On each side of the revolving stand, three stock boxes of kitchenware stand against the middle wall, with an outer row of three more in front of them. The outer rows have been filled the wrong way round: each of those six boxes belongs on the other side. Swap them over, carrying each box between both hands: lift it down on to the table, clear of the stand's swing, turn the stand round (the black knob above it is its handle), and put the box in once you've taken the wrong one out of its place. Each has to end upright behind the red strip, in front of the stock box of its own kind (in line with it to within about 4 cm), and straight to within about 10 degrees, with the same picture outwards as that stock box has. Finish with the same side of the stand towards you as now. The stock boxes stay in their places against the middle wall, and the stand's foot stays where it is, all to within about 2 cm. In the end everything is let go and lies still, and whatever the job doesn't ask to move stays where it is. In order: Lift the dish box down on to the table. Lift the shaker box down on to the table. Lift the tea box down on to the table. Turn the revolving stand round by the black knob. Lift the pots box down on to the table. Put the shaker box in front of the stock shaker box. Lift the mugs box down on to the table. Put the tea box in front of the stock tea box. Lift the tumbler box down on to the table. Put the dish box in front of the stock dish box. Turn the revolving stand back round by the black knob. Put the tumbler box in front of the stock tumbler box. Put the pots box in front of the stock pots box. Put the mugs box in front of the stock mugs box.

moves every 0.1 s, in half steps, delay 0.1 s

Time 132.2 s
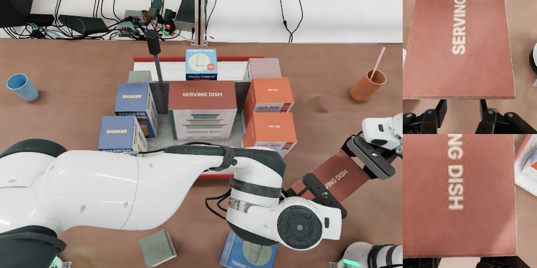C563 R622686313486598490445500583053e694584223 L577687282535591523555499416050e438594268

R411422449492498518500 L521384552504502488500
R409414447490498516500 L506382550504502490500
R404412451490502512500 L488380550504506490500
R400414455488506508500 L474380548502510490500
R378424461490512506500 L448390547502516490500
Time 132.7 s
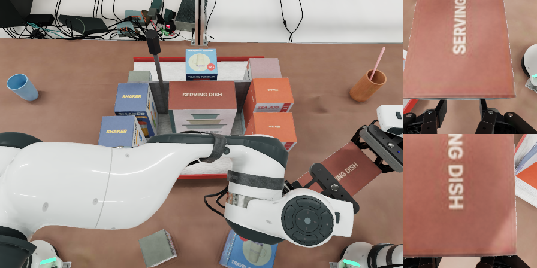C563 R620670313484598490447500585053e696588220 L574670283537591522552499415050e430585268

R360432467492516506500 L426400545502520492500
R334448466494522506500 L402418539502526494500
R318462462494526506500 L388430529502530492500
R298472466496528506500 L374446523502532492500
R280478474498530506500 L364458519504532492500
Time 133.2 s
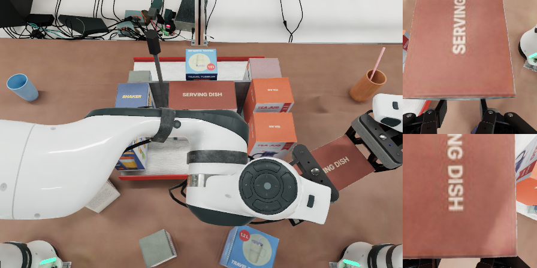C563 R600658309482598493461499592053e694583227 L550657287536592514537500407050e410570264

R264484476498532504500 L356470521504530494500
R256488478500532504500 L352478523504528496500
R248490482502530504500 L356480515504526496500
R242490489504528504500 L362480509502524496500
R240490497504524506500 L370476507502522494500
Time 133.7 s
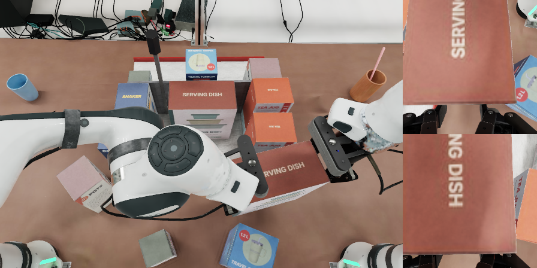C563 R573657303481598495478500598053e683573237 L519659290532595507520501402050e391560251

R238488503506522506500 L376472507500520492500
R242490521506520508500e277416570 L388466521498518492500
R248492534508518508500e273432558 L400464529496514492500
R269496556510514508500 L432466549494514494500
R285502572510508506500 L463470564492512494500
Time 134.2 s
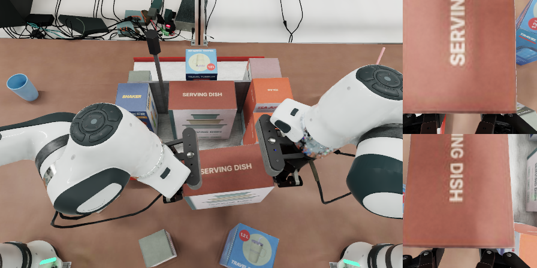C563 R544655302478598496491502600053e660561247 L489661298526597504507502400050e377558237

R313506592510508504500 L493474578492510494500
R333508610512506504500 L513474592492508494500
R355510627514504504500 L535476604494506494500
R371514637514502504500 L553478613496506494500
R391522639516500504500 L571486615496506494500
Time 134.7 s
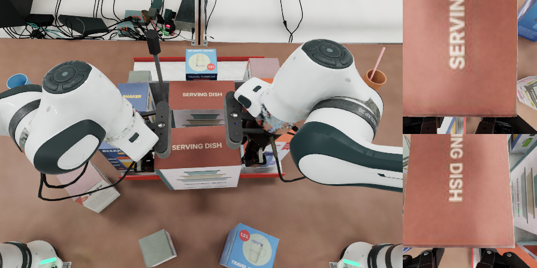C563 R531655318478598496498504600053e640558253 L475661317522598502501501400050e376558240

R403530637516500504500 L585496613498504494500
R417544617516498504500 L593512591498502494500
R427554597516498504500 L595524569496500494500
R425564569516496504500 L592538539496498490500
R422568549518496502500 L588548519496498490500
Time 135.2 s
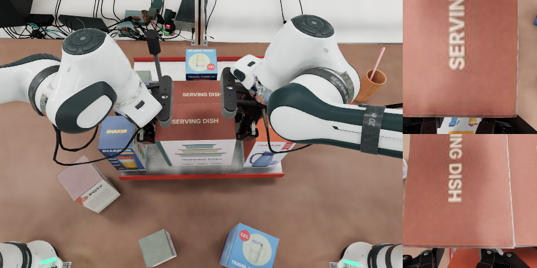C563 R531660334477597496500504600053e628559257 L475665335519598502499502400050e383558252

R418566535518496504500 L584546503498498488500
R414564527518494504500 L580540495498498488500
R416558523516494504500 L580534489498498488500
R416550521516494504500 L578526487498498488500
R438546521514494500500 L558520487496496492500
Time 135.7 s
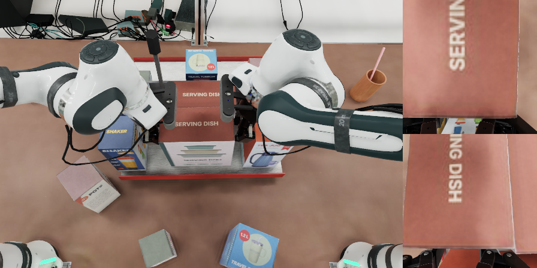C563 R531670336478598496501504600053e623560258 L475676336518598501499501400050e386559259

R460546520512494494500 L538516490496496496500
R498540518510494492500 L496508494496496498500
R536538516508494488500 L456504498496496502500
R534534518508494490500 L456502498496496502500
R528528522510494490500 L464502490496496502500
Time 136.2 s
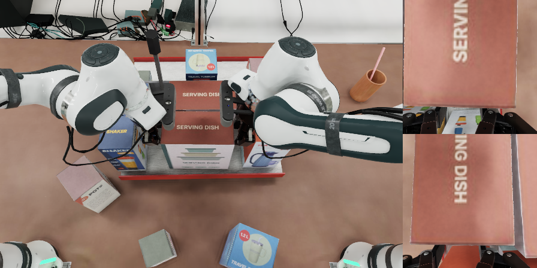C563 R533674335480598495500505600053e621560258 L473677339518598501500502400050e387560261

R520524524510494492500 L474506476494496504500
R520526524510494490500 L482510466494498504500
R520530526510496490500 L482514464492498504500
R520532526510496490500 L482516464492498504500
R518530524510496490500 L484512466492498504500
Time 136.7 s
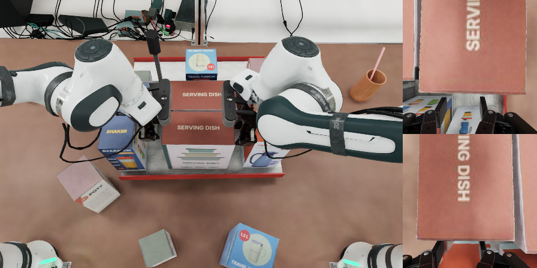C563 R535674335481598496499504600053e622560258 L471677340518598502500502400050e386559260

R512524522508498492500 L490506472494498502500
R504518518506498494500 L496500482
R498512514 L502496490
R494508510 L502496496
R494502508
